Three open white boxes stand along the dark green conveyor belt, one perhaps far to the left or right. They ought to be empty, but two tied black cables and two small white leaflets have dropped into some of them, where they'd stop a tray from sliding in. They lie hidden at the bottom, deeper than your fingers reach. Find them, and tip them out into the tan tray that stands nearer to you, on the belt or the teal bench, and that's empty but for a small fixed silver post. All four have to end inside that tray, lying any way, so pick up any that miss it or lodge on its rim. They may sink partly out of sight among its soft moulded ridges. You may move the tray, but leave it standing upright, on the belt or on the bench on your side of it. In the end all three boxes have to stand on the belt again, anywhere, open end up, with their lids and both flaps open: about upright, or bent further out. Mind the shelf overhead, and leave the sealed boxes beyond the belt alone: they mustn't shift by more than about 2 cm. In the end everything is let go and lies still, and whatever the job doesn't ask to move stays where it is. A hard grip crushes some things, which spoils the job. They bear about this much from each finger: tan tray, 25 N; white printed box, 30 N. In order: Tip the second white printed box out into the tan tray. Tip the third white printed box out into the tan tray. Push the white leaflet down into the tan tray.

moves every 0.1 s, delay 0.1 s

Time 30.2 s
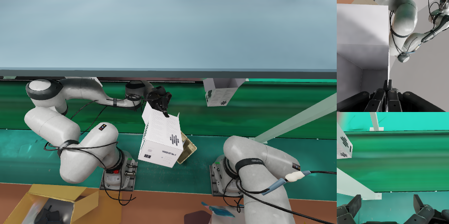C562 R676622303505586551600498493089e572586206 L495640321547470417538422550003e360620333

L475506522517495491497
L477504523517496492497
L479504523518496493497
L481505523518497494497
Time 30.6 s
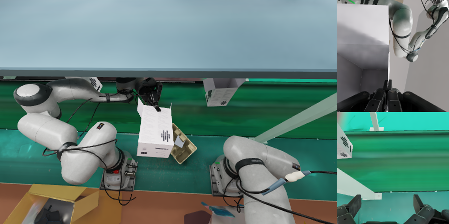C562 R676622303505586551600498493089e572586206 L485642331551484415524408532003e355619326

L481504524518497495497
L483503525519498496497
L485503525519498496497
L487503525519499496497
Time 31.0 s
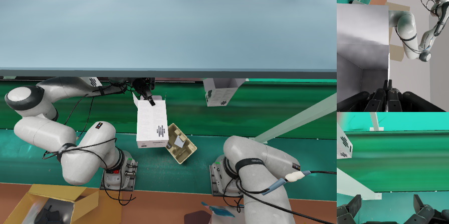C562 R676622303505586551600498493089e572586206 L478644341554503416515401507003e352617323

L487504526519499496497
L488503527520499496497
L489502527520499496497
L490504527519500497497
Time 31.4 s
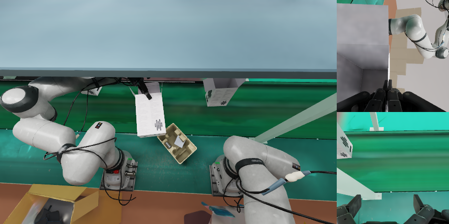C562 R676622303505586551600498493089e572586206 L473645351557522421508403479003e352615321

L491504527519500497497
L492504528519501497497
L492504529520501498497
L493506530520501498497
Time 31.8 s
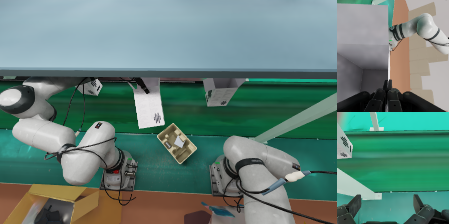C562 R676622303505586551600498493089e572586206 L469647363558540429503412453003e352614321

L494506530520501498497
L495507529519501498497
L495507528519501498497
L494508527520501499497
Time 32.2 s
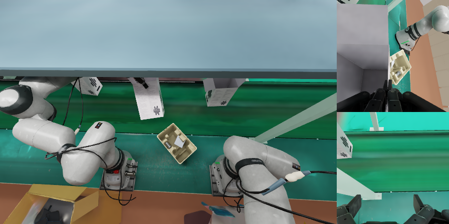C562 R676622303505586551600498493089e572586206 L466649374559556442499429430003e352613320

L493510527520501500497
L493511525520501500497
L494513523520501500497
L493516520520501501497
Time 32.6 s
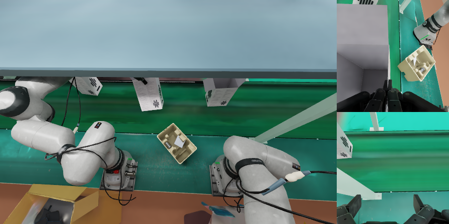C562 R676622303505586551600498493089e572586206 L464653384558569456496449414003e351612319

L491518518520501503497
L490522516520501504497
L491523514519501504497
L495516508512500503497
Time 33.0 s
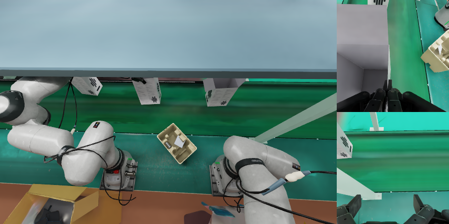C562 R676622303505586551600498493089e572586206 L460660392554580476495475403003e349612313

L497511505507500502497
L498509506507501502497
L497513507508501502497
L496513504507500502497
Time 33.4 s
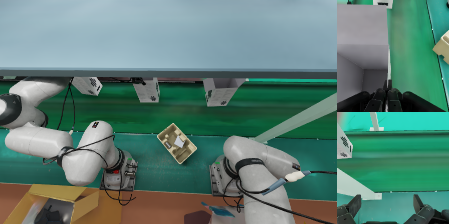C562 R676622303505586551600498493089e572586206 L458667394551585488494489401003e347612310

L497508503505499501497
L499505503504500501497
L500506503503500501497
L500508503503500501497
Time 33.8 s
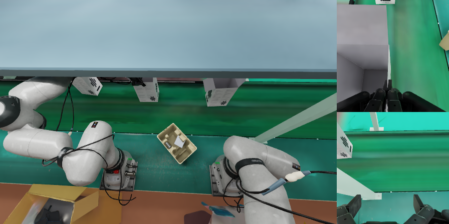C562 R676622303505586551600498493089e572586206 L457670395549587493494495400003e346613307

L500508503503500501497
L499507503503500501497
L498506503503500501497
L499503502
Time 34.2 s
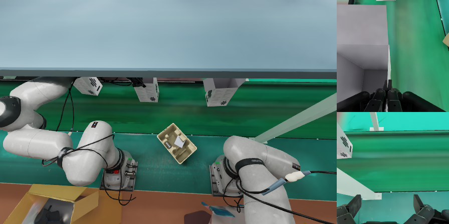C562 R676622303505586551600498493089e572586206 L457673395549587495493498400003e346613307

L498503502
L498502503
L498502504
L498502504
L498502504
L498503503
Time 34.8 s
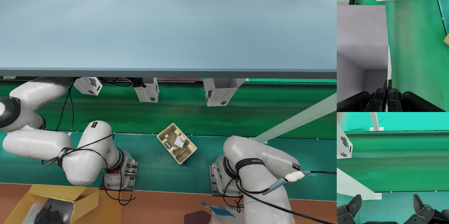C562 R676622303505586551600498493089e572586206 L457673395549587496493499400003e345613307

L498503502
L498503502
L498503502
L498503502
L498503502
L498502502
L498502503501500502537
L498502504501500502537
L500496503501500500535
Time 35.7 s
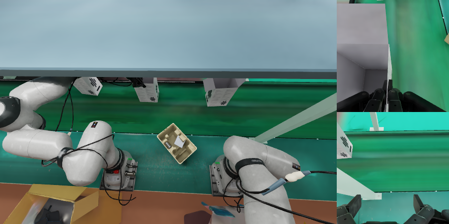C562 R676622303505586551600498493089e572586206 L456674395547588497493500400009e346613307

L506487500500500496526
L506482498499500495516
L505480498499500495507
L505479498499500495500
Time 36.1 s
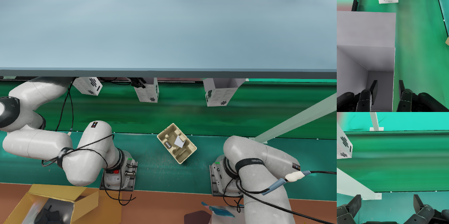C562 R676622303505586551600498493089e572586206 L457670396550586497494500400040e345613306

L506479497499501495500
L512483500504494495540
L519486502509488495540e497492485
L523487500512486494540e496491479
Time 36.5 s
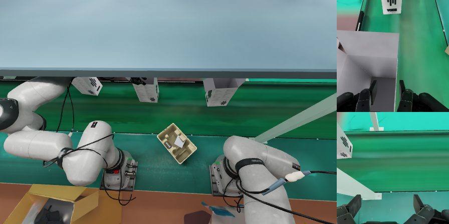C562 R676622303505586551600498493089e572586206 L460663398556583503500504400047e345614305

L520487498511487493537
L520479500511488490528
L523475496511490488518
L529469491511493487509
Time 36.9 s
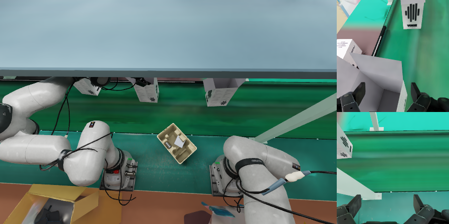C562 R676622303505586551600498493089e572586206 L469656398562574527519519404084e343611298

L535466488512496486500
L539479485508500489500
L537494487505502493500
L534500490503503495500
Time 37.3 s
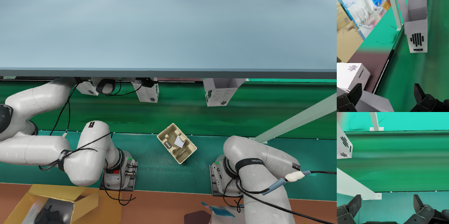C562 R676622303505586551600498493089e572586206 L482647393572558538526529408089e344611298

L533504489502504495500
L531511489502505496500
L530514489501505496500e512499529
L532514490501505497500e515500532
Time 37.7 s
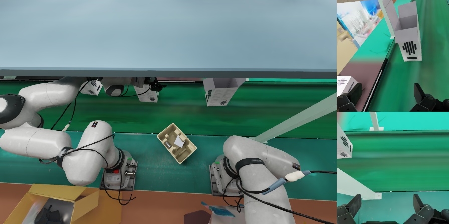C562 R676622303505586551600498493089e572586206 L495650388577553535521530407089e347610309

L532514492501506499500
L531514492501505499500
L531514493501505499500
L532513493501505500500
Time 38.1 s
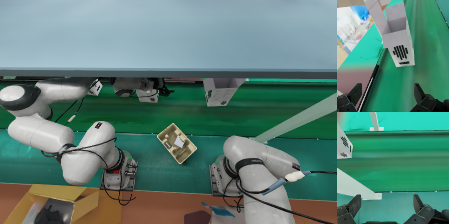C562 R676622303505586551600498493089e572586206 L506657385580552530515532406089e353611320

L533513494501505501500
L535510495501504502500
L535508496501503503500
L534507497501503503500
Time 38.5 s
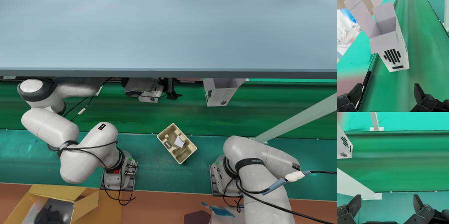C562 R676622303505586551600498493089e572586206 L521664381581553525506534406089e362616334

L536505497501503503500
L537504497501503503500
L536503497501502503500
L537502498501501503500
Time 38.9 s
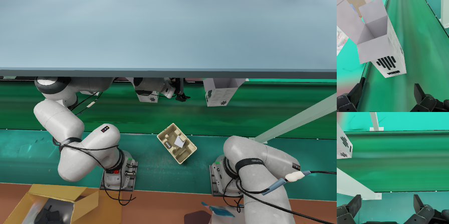C562 R676622303505586551600498493089e572586206 L535667380579558522499537407089e373617344

L537501499501501503500
L537500498501501502500
L537499499500501502500
L537498501500501502500
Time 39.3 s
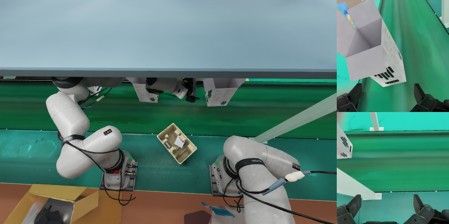C562 R676622303505586551600498493089e572586206 L549669379576561521495539408089e387617352

L537497502499501502500
L538495502498501502500
L537492502497501502500
L535490503497500502500
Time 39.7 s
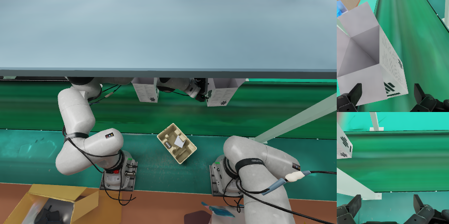C562 R676622303505586551600498493089e572586206 L562669379575563520493538408089e399617357

L535491504494499504500
L534492503492498505500
L531491504492499505500
L522493502494499503500
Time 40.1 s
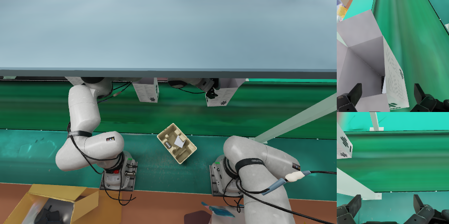C562 R676622303505586551600498493089e572586206 L577666382570569516492530405089e415616359

L516496501492498504500
L513496501490497506500
L515495500491498506500e523496498
L513495499493499504500
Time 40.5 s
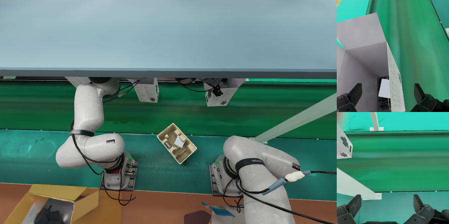C562 R676622303505586551600498493089e572586206 L583665383565576511493520402089e423616359

L508498499493499504500
L505498499492498505500
L508496498492498506500
L510496496492498506500
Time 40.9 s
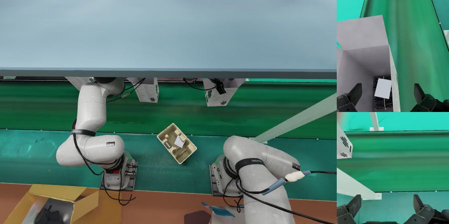C562 R676622303505586551600498493089e572586206 L586665384559581506495510401089e430615359

L509496497491498507500
L506496498492499505500
L503496498496500502500
L501498497
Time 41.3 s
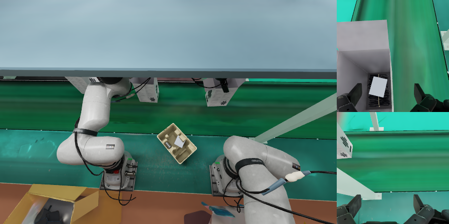C562 R676622303505586551600498493089e572586206 L589664384552585500497501400089e438614357

L499499497
L501498497
L502499496
L501499497
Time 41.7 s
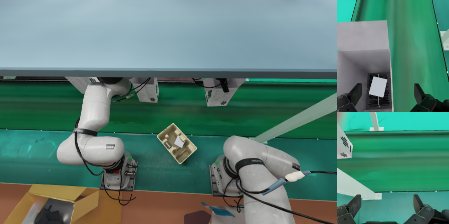C562 R676622303505586551600498493089e572586206 L589664384552585499497501400089e438614357

hold
hold
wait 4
L500507500500499501464
L501514499499498502464
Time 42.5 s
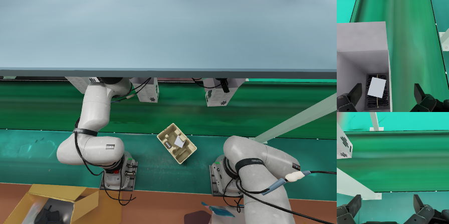C562 R676622303505586551600498493089e572586206 L589664383553585499497500400088e438615357

L502518499500497502460
L504514500501498501464
L503510501501498500474
L501506502500499500484
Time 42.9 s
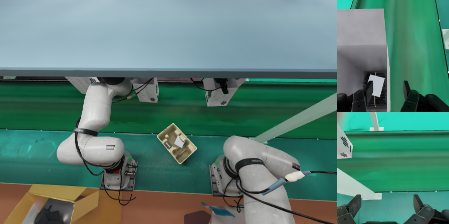C562 R676622303505586551600498493089e572586206 L589670382551586499500499400051e439616357

L501506502500499500480
L501506501501499501487
L502508500501499501489
L502508500
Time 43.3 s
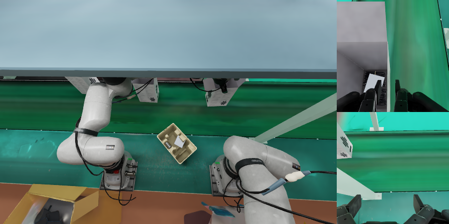C562 R676622303505586551600498493089e572586206 L589672382550587499501499400027e439617357

L502507502500499500500
L501504502500499500475
L501502501501499500475
L501500501501499500477
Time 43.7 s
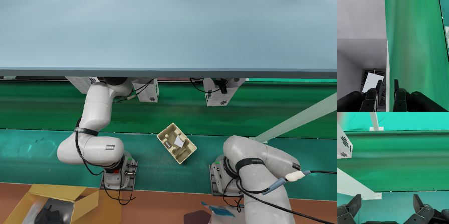C562 R676622303505586551600498493089e572586206 L590674382550587499502498400019e440617357

L501500501501499500487
hold
hold
hold
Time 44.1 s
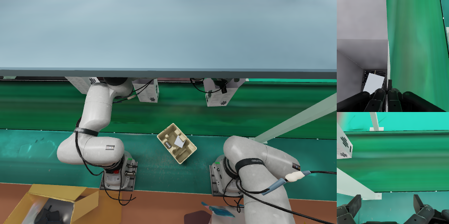C562 R676622303505586551600498493089e572586206 L590674382550587500502499400003e440617357

hold
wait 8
L497497500501506500497
L494493499502512500497
L491490498501514500497
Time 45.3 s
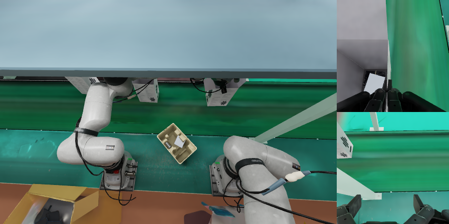C562 R676622303505586551600498493089e572586206 L590674382550587501500501400003e440617357

L491488499501513499497
L495492499500508499497
L498496498
L499498499
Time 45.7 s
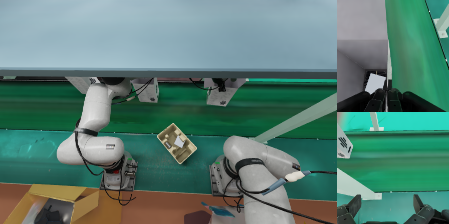C562 R676622303505586551600498493089e572586206 L587671382550586494483503401003e438618358

L499497499
L499497500
L499497500
L499498500
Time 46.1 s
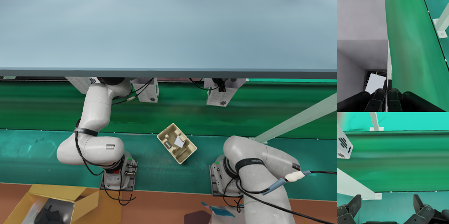C562 R676622303505586551600498493089e572586206 L587671382550586494483503401003e438618358

hold
hold
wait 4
L494496498501505501497
L488492496501510501497
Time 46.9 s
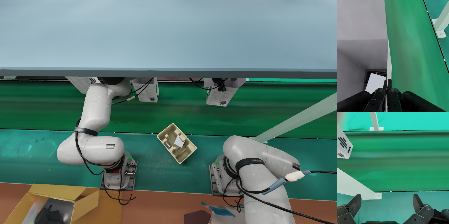C562 R676622303505586551600498493089e572586206 L587671382550587493481503402003e437618358

L482488494500512501497
L480489493499512501497
L475490489497515501497
L471488487496517501497
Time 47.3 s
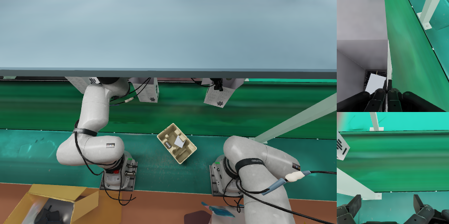C562 R676622303505586551600498493089e572586206 L580666379546587484464502407003e433617359

L468488486493516502497e484494501
L468489485491514503497e487492500
L470490482489513504497
L471491482489512505497
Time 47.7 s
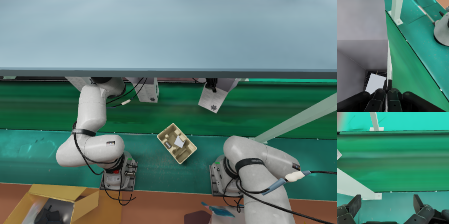C562 R676622303505586551600498493089e572586206 L568662374540586468446493416003e428617359

L472491481487510506497
L474490480486508507497
L476488478485507508497
L478488476485506509497e507494498
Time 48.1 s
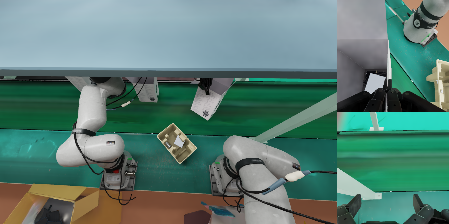C562 R676622303505586551600498493089e572586206 L555658364524580445435471430003e427617359

L481488473484503510497e508493498
L483488473484501512497
L488487472485499513497
L492487473485498513497
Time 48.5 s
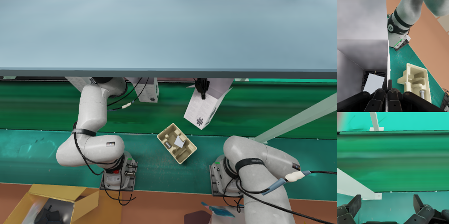C562 R676622303505586551600498493089e572586206 L547652353511567427438447442003e430616359

L498487472486495513497
L499487473487494514497
L501489472488492514497
L503489470488492514497e495496500
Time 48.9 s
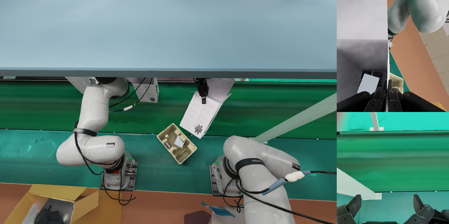C562 R676622303505586551600498493089e572586206 L545647343505554416452428450003e432617359

L505492469489490514497e489495501
L504495470490489514497
L504498467491488514497
L503503466491487514497
